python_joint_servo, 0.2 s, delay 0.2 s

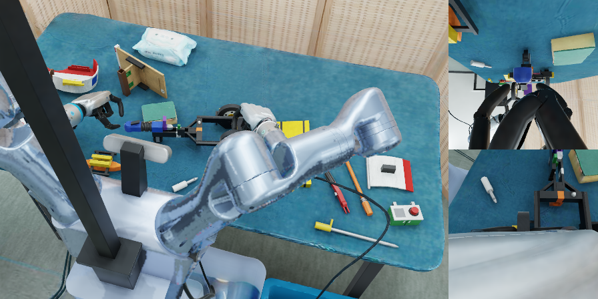R joints 47 -78 8 -104 -50 50 -14, 372 -110 121, -21 66 -72, 95 31 1, 13, tips -5 100 108, -24 111 137, -25 80 84, -39 82 69, -57 80 62. L joints -46 -81 12 -112 35 82 8, 352 214 96, 15 -82 -55, 98 18 1, 35, tips 28 92 117, 56 120 141, 46 80 85, 53 84 62, 67 80 48. Camera -353 -277 1058, 57 15 -80, 27 -96 1
right.servo_j([0.816, -1.354, 0.140, -1.814, -0.865, 0.867, -0.253])
right.gripper.move(0.013)
right.move_thumb(-0.005, 0.100, 0.108)
right.move_index(-0.024, 0.111, 0.137)
right.move_middle(-0.025, 0.080, 0.084)
right.move_ring(-0.039, 0.082, 0.069)
right.move_little(-0.057, 0.080, 0.062)
left.servo_j([-0.805, -1.406, 0.201, -1.954, 0.612, 1.436, 0.147])
left.gripper.move(0.035)
left.move_thumb(0.028, 0.092, 0.117)
left.move_index(0.056, 0.120, 0.141)
left.move_middle(0.046, 0.080, 0.085)
left.move_ring(0.053, 0.084, 0.062)
left.move_little(0.067, 0.080, 0.048)

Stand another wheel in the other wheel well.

right.servo_j([0.823, -1.364, 0.145, -1.808, -0.854, 0.874, -0.257])
right.gripper.move(0.000)
left.gripper.move(0.041)
left.move_thumb(0.027, 0.092, 0.117)
left.move_index(0.056, 0.119, 0.141)
